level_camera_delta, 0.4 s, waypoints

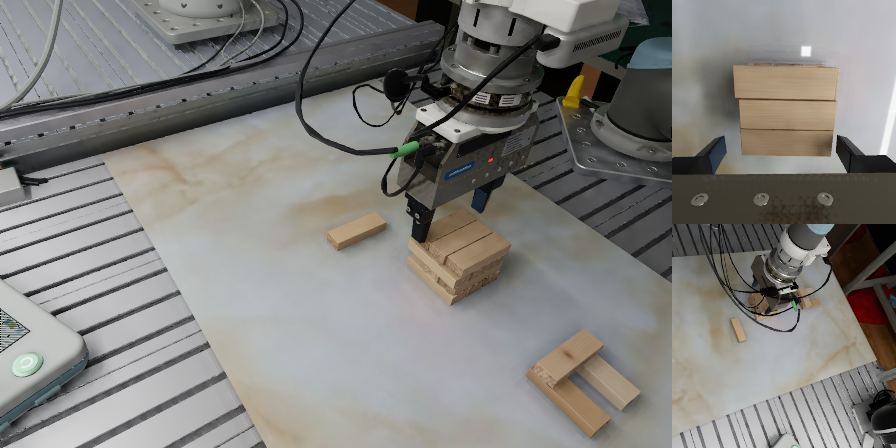R 151 377 436, 0 100 0, -81 0 -59, 92. Camera 443, 4 67 74, 100 -6 0

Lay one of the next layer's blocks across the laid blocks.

R500504500500501500477
